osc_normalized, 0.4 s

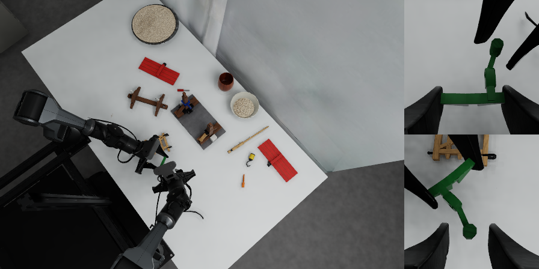R 237 -117 107, 11 50 -86, 96 -27 -4, 36. L 234 -52 97, 29 -71 -64, -87 -48 14, 53. Camera 259 -277 1132, 16 20 -97, 77 -64 0

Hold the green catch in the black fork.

[-0.001, 0.003, 0.000, -0.010, 0.000, 0.001, 1.00, 0.000, 0.000, 0.000, 0.000, 0.000, 0.000, 0.76]
